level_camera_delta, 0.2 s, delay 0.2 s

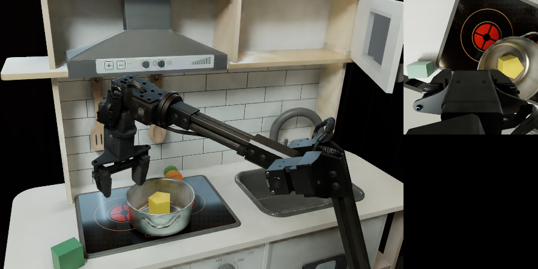R -118 310 524, -10 99 10, 74 1 67, 50. Camera 417, 1 39 92, 100 -3 0

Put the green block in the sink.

R458507457498497496501
